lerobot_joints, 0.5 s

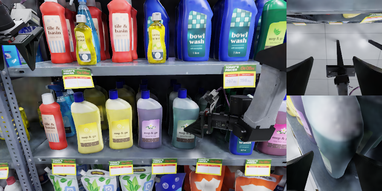R joints 4 126 45 71 -52 -7, 433 -164 -258, 54 83 -11, 84 -55 -1, 87. L joints 12 85 111 -88 5 11, 270 378 25, 48 2 -88, 0 -100 -2, 87. Camera -143 5 76, 94 5 -33, 4 -100 -2
{"right_j1.pos": 4.4, "right_j2.pos": 126.4, "right_j3.pos": 44.6, "right_j4.pos": 71.4, "right_j5.pos": -51.8, "right_j6.pos": -7.3, "right_grip.pos": 100, "left_j1.pos": 11.8, "left_j2.pos": 84.9, "left_j3.pos": 111.4, "left_j4.pos": -88.1, "left_j5.pos": 4.7, "left_j6.pos": 10.8, "left_grip.pos": 100}

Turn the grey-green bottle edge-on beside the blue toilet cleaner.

{"right_j1.pos": 7.5, "right_j2.pos": 128.6, "right_j3.pos": 48.4, "right_j4.pos": 69.8, "right_j5.pos": -49.8, "right_j6.pos": -6.9, "right_grip.pos": 100, "left_j1.pos": 11.8, "left_j2.pos": 84.9, "left_j3.pos": 111.4, "left_j4.pos": -88.1, "left_j5.pos": 4.7, "left_j6.pos": 10.8, "left_grip.pos": 100}
